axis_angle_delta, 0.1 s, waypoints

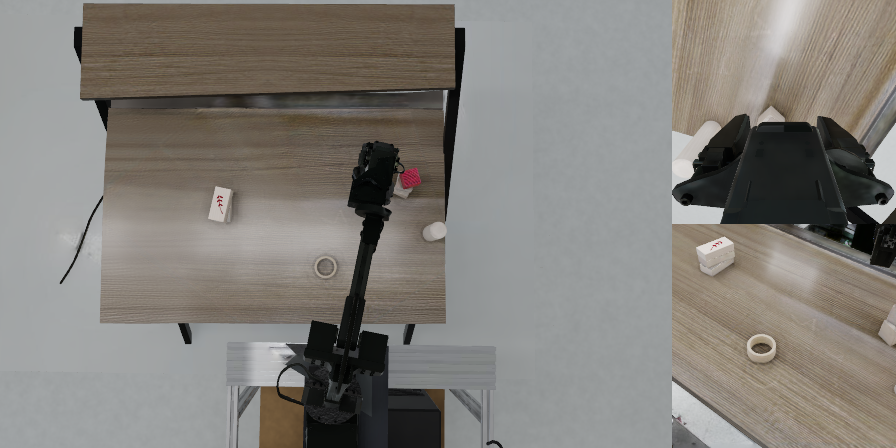R 366 -68 140, 0 -1 -100, 94 35 0, 55. Camera 214 -6 1150, 7 0 -100, 1 -100 0

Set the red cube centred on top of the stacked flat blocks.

position: 0.1 -2.3 0.0; rotation: 0.08 0.00 -1.00 6.1; gripper: 5.6
